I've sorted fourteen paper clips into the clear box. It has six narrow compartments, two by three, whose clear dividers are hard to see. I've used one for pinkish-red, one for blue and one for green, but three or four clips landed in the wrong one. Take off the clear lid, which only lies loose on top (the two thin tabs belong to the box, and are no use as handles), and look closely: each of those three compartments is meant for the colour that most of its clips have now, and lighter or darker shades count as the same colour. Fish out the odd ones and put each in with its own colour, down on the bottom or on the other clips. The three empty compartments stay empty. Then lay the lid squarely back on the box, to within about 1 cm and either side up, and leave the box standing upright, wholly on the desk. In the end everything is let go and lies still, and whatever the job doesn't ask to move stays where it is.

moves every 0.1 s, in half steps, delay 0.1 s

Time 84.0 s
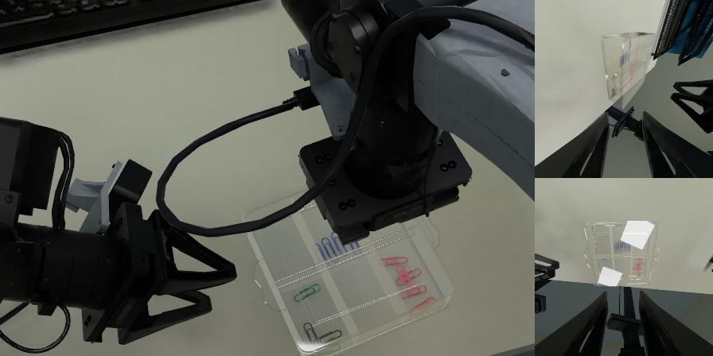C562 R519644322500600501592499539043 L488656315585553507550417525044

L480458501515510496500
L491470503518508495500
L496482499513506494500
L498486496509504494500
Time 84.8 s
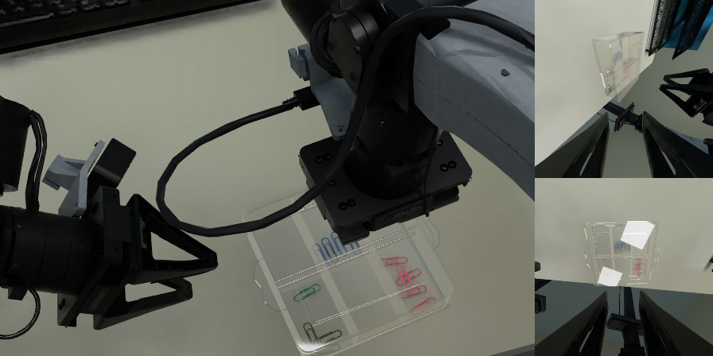C562 R519644322500600501592499539043 L486651315586551506549415518044

L499496497
hold
hold
hold
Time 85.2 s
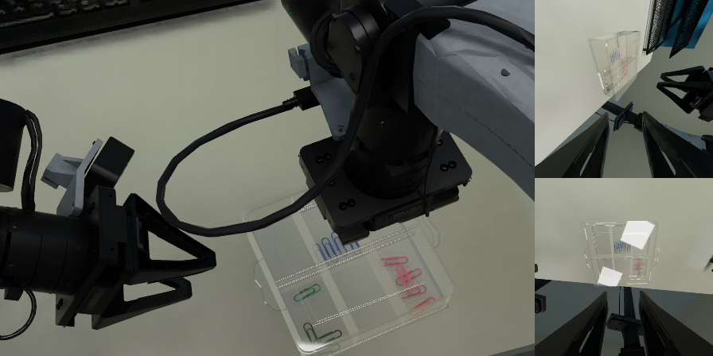C562 R519644322500600501592499539043 L486650315586550506548414517044

hold
hold
hold
hold
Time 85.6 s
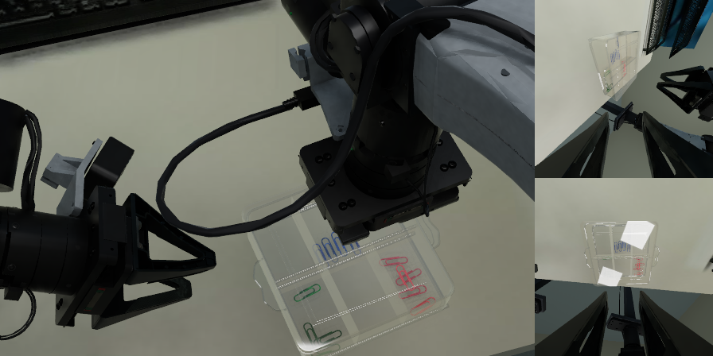C562 R519644322500600501592499539043 L486650315587550506548414517044

hold
hold
hold
hold
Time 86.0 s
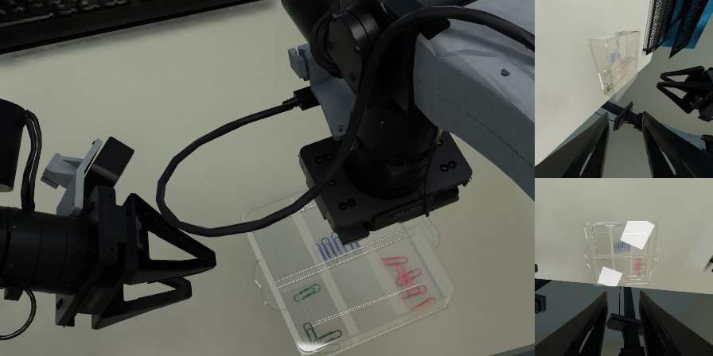C562 R519644322500600501592499539043 L486650315586550506548414517044

hold
hold
hold
hold
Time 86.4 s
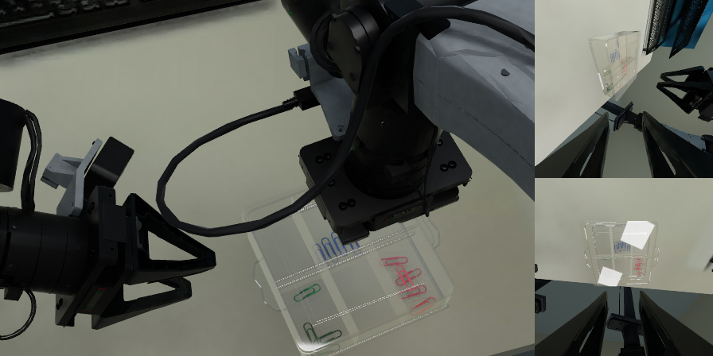C562 R519644322500600501592499539043 L486650315586550506548414517044

done
